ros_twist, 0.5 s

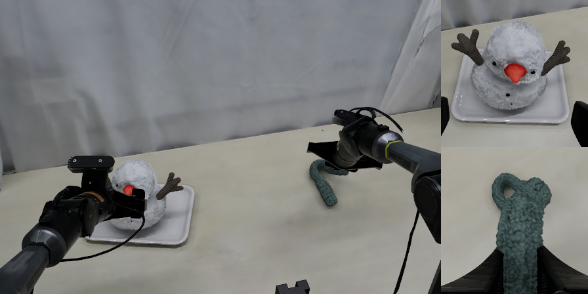R 433 -321 172, 51 -18 -84, -45 -89 -9, 22. L 374 199 230, 75 -20 -64, -26 -96 -1, 100. Camera -255 104 896, 73 -15 -66, -20 -98 0

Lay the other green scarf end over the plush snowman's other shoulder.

right_twist: {linear: {x: -0.009, y: 0.031, z: 0.115}, angular: {x: 0.04, y: -0.18, z: 0.14}}
right_gripper: {position: 0.000}
left_twist: {linear: {x: 0.000, y: 0.000, z: 0.000}, angular: {x: 0.00, y: 0.00, z: 0.00}}
left_gripper: {position: 0.100}
